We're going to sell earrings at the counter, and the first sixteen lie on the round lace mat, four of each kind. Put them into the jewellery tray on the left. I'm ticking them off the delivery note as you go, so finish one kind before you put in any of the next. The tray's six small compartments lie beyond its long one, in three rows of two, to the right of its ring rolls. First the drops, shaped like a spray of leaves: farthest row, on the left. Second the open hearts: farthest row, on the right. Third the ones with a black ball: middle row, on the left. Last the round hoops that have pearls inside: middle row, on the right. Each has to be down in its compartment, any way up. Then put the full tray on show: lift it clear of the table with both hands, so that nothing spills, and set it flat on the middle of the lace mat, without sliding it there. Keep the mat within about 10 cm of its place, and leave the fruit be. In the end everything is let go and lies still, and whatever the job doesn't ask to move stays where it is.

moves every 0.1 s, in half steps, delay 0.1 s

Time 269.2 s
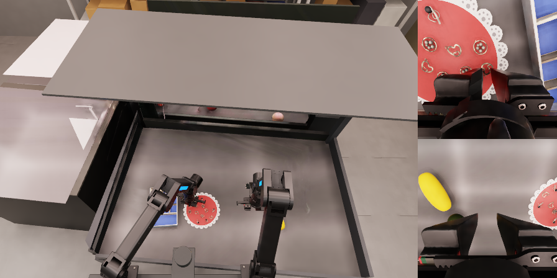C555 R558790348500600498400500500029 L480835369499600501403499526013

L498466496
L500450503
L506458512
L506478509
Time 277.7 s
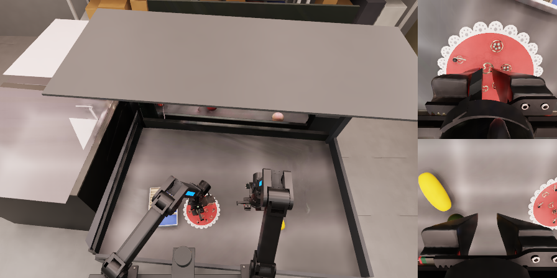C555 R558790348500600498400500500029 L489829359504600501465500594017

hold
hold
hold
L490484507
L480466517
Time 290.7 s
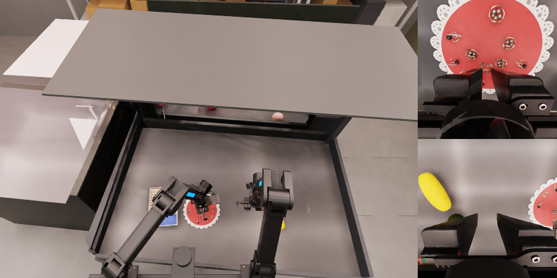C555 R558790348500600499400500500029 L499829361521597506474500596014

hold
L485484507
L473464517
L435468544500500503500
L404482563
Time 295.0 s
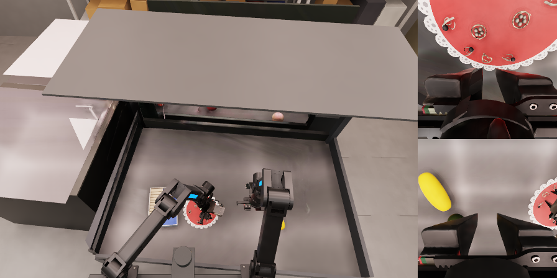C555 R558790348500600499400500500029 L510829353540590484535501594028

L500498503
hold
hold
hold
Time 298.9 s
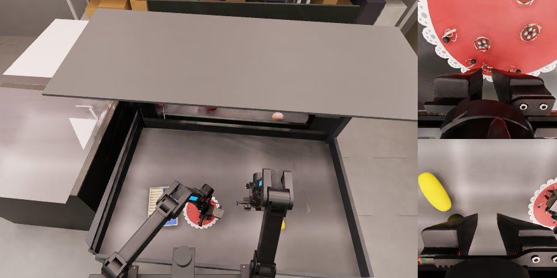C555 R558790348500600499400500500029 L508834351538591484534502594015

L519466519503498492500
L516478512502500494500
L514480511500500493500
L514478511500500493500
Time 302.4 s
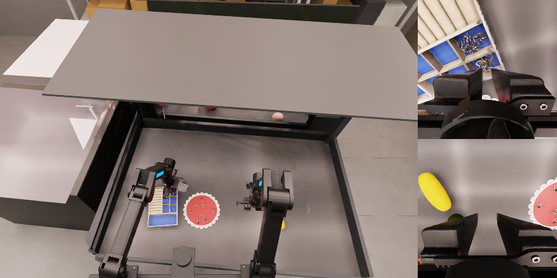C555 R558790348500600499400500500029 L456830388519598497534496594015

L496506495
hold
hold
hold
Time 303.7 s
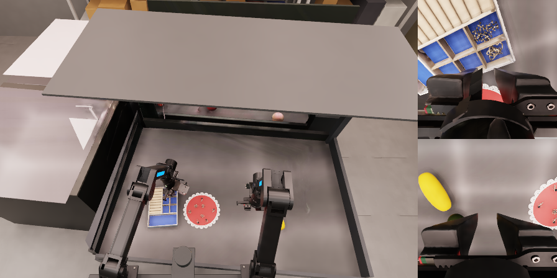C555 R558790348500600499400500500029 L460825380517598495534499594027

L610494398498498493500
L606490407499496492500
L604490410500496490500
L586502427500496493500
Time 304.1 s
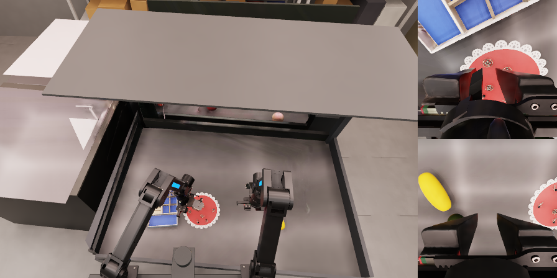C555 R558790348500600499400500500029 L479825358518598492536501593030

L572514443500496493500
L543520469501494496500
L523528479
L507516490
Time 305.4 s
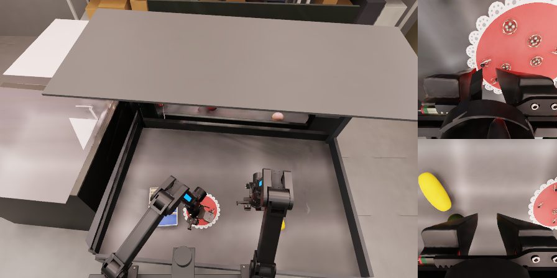C555 R558790348500600499400500500029 L491829347520598492534501594030

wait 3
L502512501
L500526500
L501532498
L496532495
L497526498
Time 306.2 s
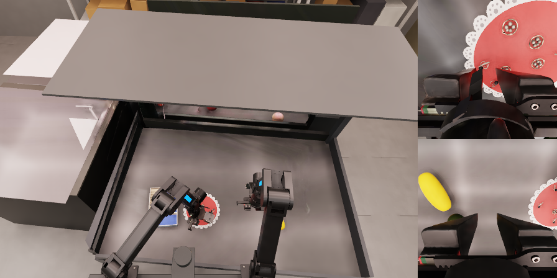C555 R558790348500600499400500500029 L492833348521597492534500594030

L497522498
L500514497498502499477
L500508497498502499477
L498506499500502500488
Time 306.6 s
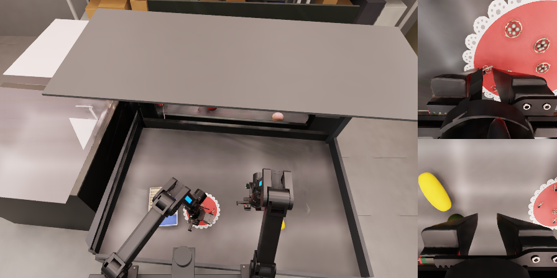C555 R558790348500600499400500500029 L492835347521597492534500594017

L497506498500500500494
L497506498500500500494
L497506498500500500494
L497494498
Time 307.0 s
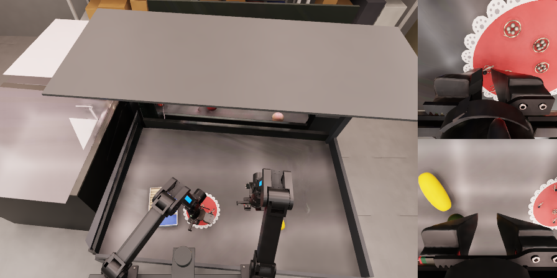C555 R558790348500600499400500500029 L492835347522597492534500594014

L497484498
L497468498
L500452503
L504462508
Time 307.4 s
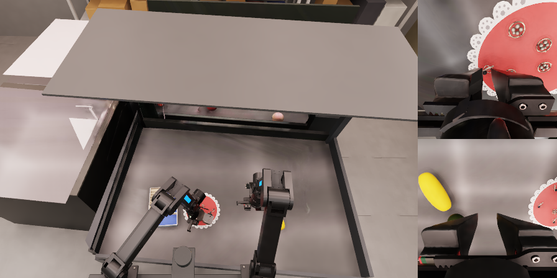C555 R558790348500600499400500500029 L491833346522597491533501594014

L504482505
L498494499
L499494502
L500494503
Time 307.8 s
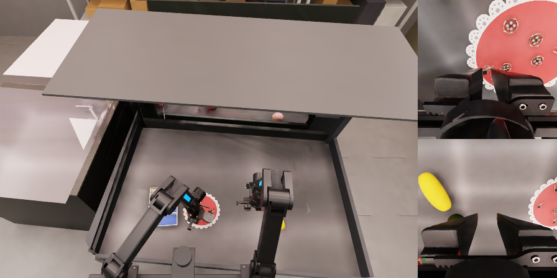C555 R558790348500600499400500500029 L491830347522597492533500594014

L500494503
L502494504
L502496504
L500498500
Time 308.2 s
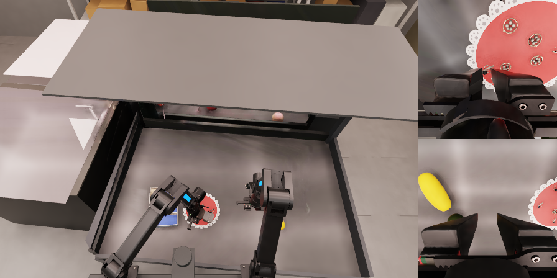C555 R558790348500600499400500500029 L491829347522597492534500594014

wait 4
L486480509
L471462519
L433468547500500503490
L400484565
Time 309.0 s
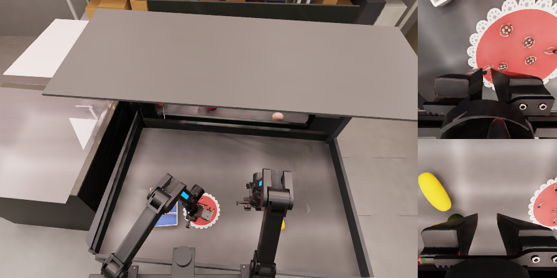C555 R558790348500600499400500500029 L488825350522597493533500594014

L372498572501502506490
L369498577501504506490
L376500577501506506490
L377506568499506504490
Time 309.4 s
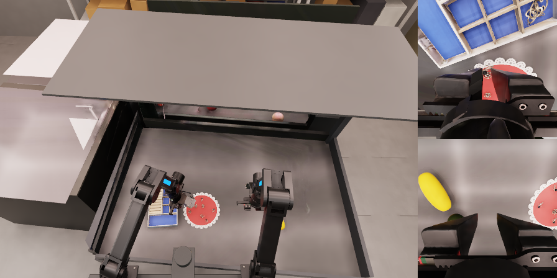C555 R558790348500600499400500500029 L465822366520598495531499595014

L398524544496506502490
L424538529496506502490
L465544507494506501490
L489542494494506501490
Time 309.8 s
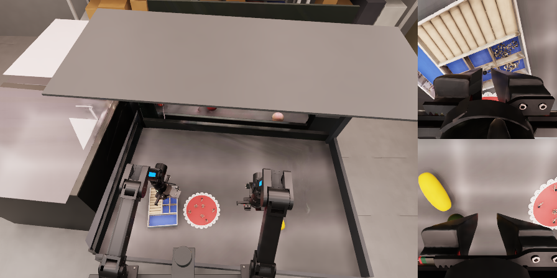C555 R558790348500600499400500500029 L447826377518598495532499595014

L500528490
L500514490
L500508493
L499506494
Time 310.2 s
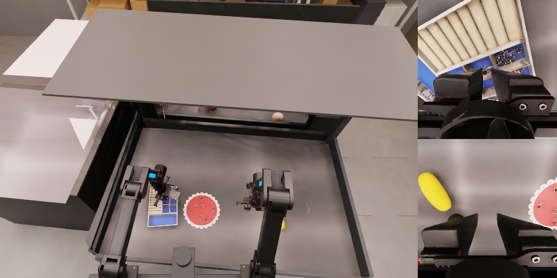C555 R558790348500600499400500500029 L446830376518598494534500594014

L501506496
L499506494
L500506493
L499504494
L501502496
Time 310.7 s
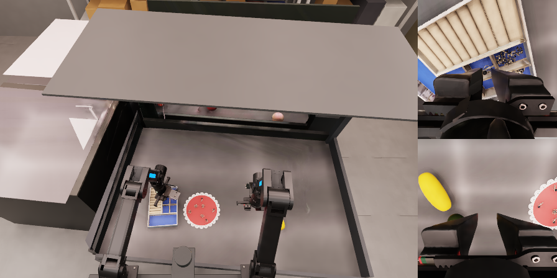C555 R558790348500600498400500500029 L446830376518598493534500594014

hold
hold
hold
L500500500501500498514
L500498500501500498506
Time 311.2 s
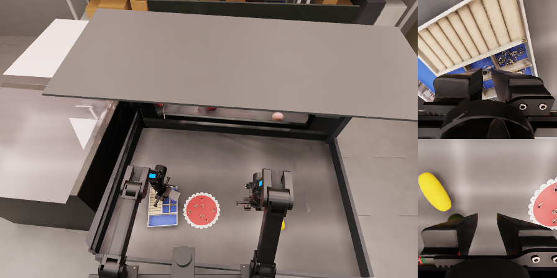C555 R558790348500600498400500500029 L446830376518598493534501594015

L509474502
L516448505
L569452511503476500507
L615472513503454500507
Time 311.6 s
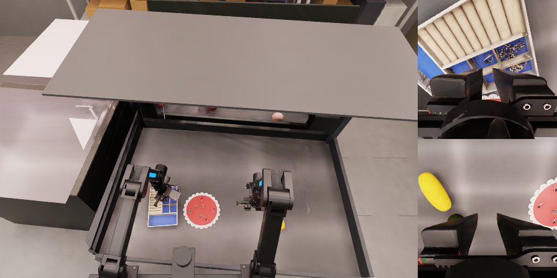C555 R558790348500600498400500500029 L448826375518598493533501594021

L636492504502426497500
L628496508505404496500
L617498514505390494500
L614496517506388489500
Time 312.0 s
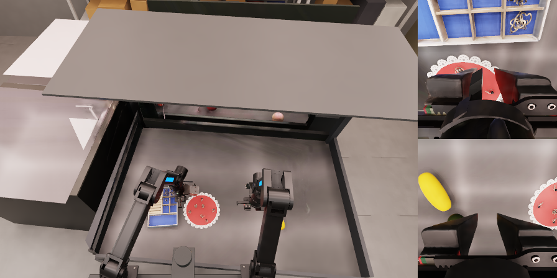C555 R558790348500600498400500500029 L473824375519598503489499599026

L604506514504406488500
L593516516504424488500
L557524514502454494500
L529526514504476498500
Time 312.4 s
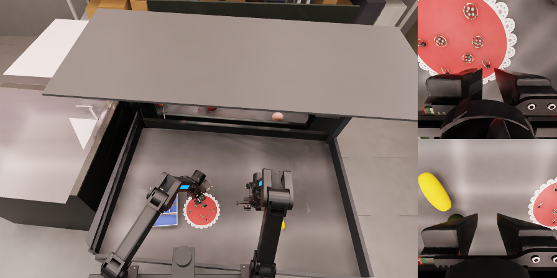C555 R558790348500600498400500500029 L494826375520597514442500581026

L508516513504490501500
L500504513504494501500
L500496513
L500496513
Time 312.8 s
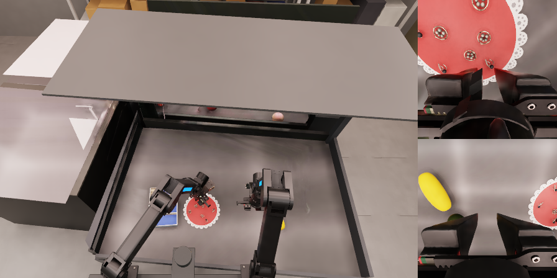C555 R558790348500600498400500500029 L496829375520597515436501577026

L500496513
L500496513
L500496510
L500498507
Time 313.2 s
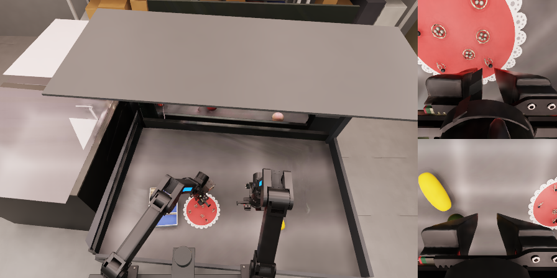C555 R558790348500600498400500500029 L496829376519597516436500577026

L499498504
hold
hold
L499514502
L499528502
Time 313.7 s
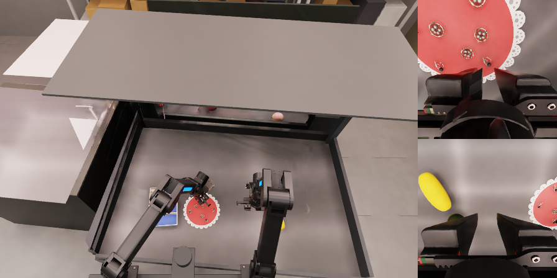C555 R558790348500600498400500500029 L496829377520597517435499576026

L498534499
L496532495
L500524497
L501518498
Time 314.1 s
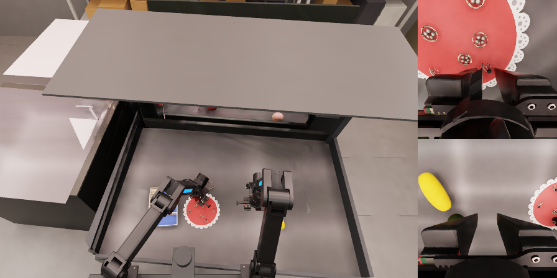C555 R558790348500600498400500500029 L495834377519597518435499576026

L500512500500500500481
L500506500499500502481
L498506496499500502491
L498506493
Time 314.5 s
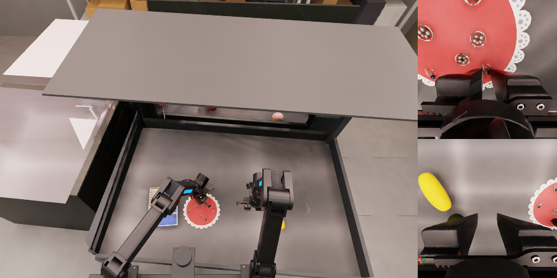C555 R558790348500600498400500500029 L496835378520596518435499576011

L498506493
L498506493
L498496493497502500505
L498484493
L498468493
L504450501
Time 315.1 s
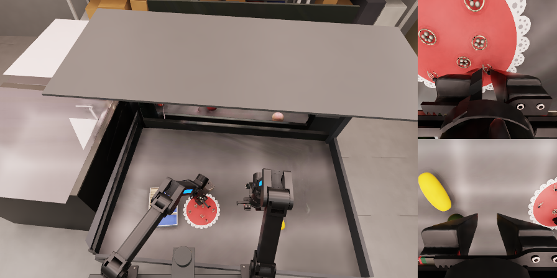C555 R558790348500600498400500500029 L495835376518597516435499576011

L510458510
L508476509
L503492500
L504494501
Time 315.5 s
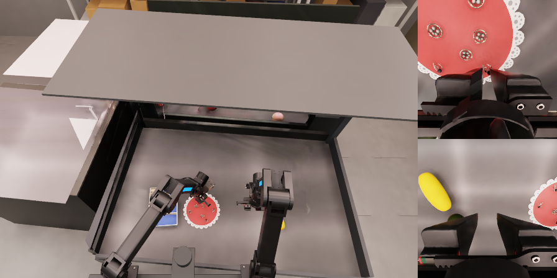C555 R558790348500600498400500500029 L495830377519597517435499576011

L505492504
L505492504
L505492504
L505492504
L503496502
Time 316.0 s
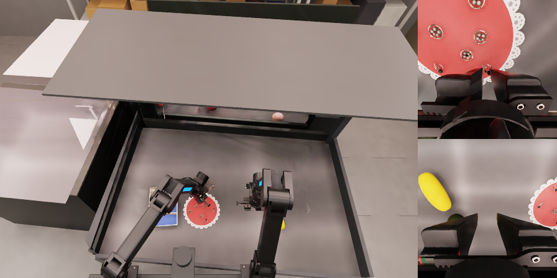C555 R558790348500600498400500500029 L495830377519597517436499576011

hold
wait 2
L484484498
L467466498
L427470498500498503500
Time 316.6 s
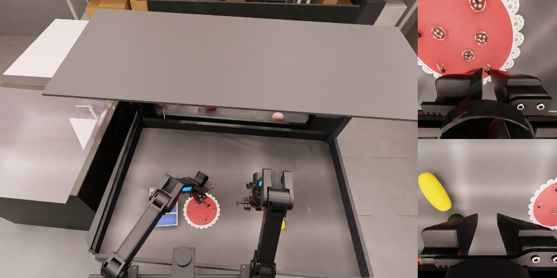C555 R558790348500600498400500500029 L494828376519597516436500577011

L391484499499498504500
L363500491495500506500
L355502487495500506500
L364498489498502506500
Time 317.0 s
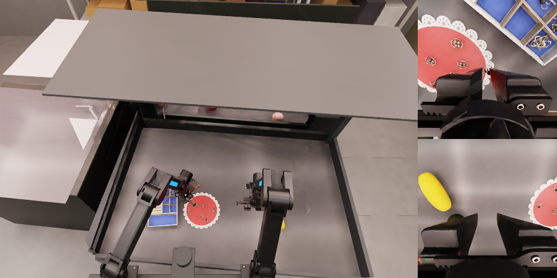C555 R558790348500600498400500500029 L472824374516598513435500576011

L372498492498504506500
L402514492
L429530492
L467538491
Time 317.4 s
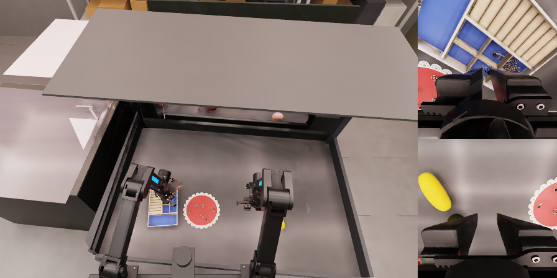C555 R558790348500600498400500500029 L449825373512598512435499576011

L490542487
L502528491
L502512497
L501506496
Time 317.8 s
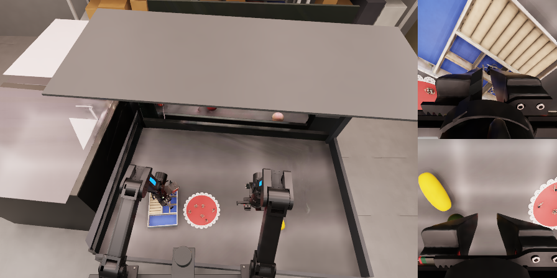C555 R558790348500600498400500500029 L446830372513598512436499577011

L500506493
L500506493
L500506493
L500506493
L499504494
hold
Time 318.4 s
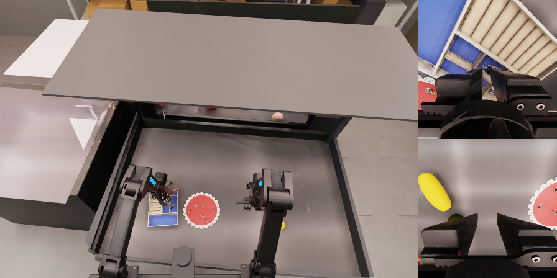C555 R558790348500600498400500500029 L446830372513598512436499577011

hold
L500500497498500499514
L500498497500500500506
L505476496
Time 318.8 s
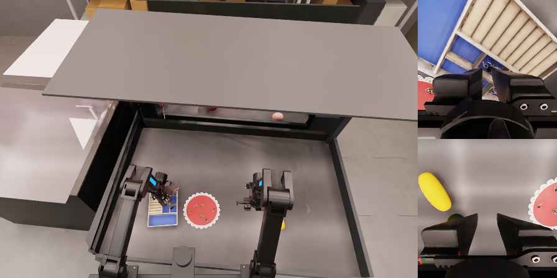C555 R558790348500600498400500500029 L447830372513598512436500577017

L510452497
L553454485501508498500
L593470469500516497500
L624490447496546492512
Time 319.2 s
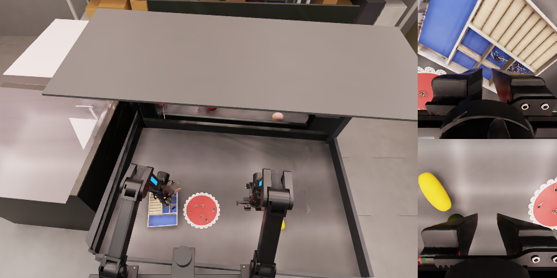C555 R558790348500600498400500500029 L453825369514598511439500579017

L632492446496568485512
L626492451499584477507
L620496452501590476500
L618500445503588475500
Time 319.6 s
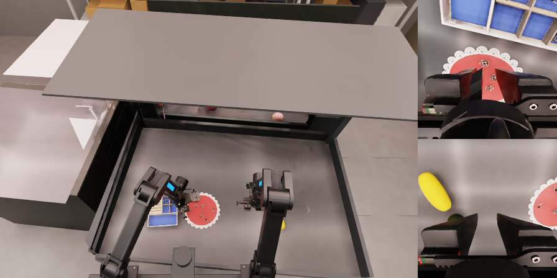C555 R558790348500600498400500500029 L477824359527596500480506598028

L620500442506584472500
L601508450505564476500
L580518462506544482500
L547524477502522491500
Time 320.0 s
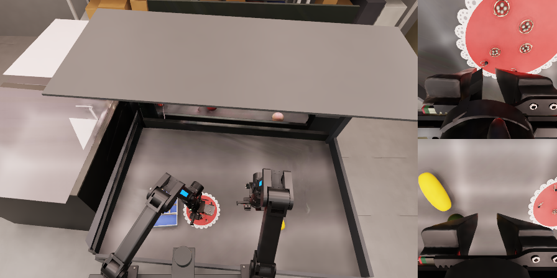C555 R558790348500600498400500500029 L498825350539591487528502596028

L528524489501508496500
L512512497
L504502501
L504498501
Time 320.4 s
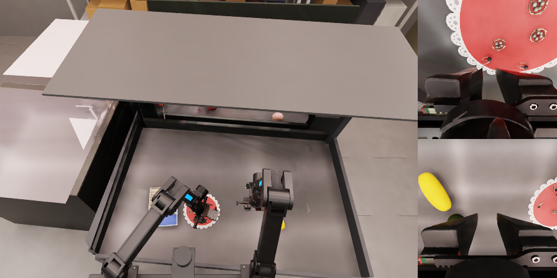C555 R558790348500600498400500500029 L503829347540590485534500594028

L504498501
L504498501
L504498501
hold
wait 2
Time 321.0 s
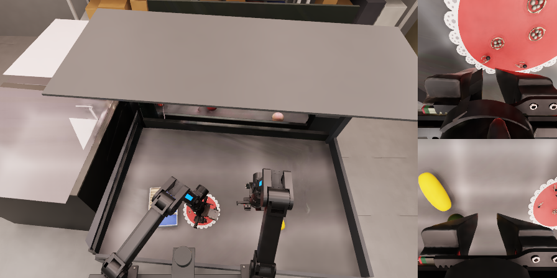C555 R558790348500600498400500500029 L503829348541590485534500594028

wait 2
L498514499
L498528499
L498530499
L499526502
L502518504
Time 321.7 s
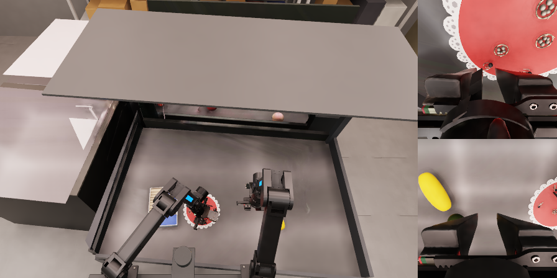C555 R558790348500600498400500500029 L503834347540590484534501594028

L500516503
L500510503500498500479
L498506503502498501479
L494506498500500503489
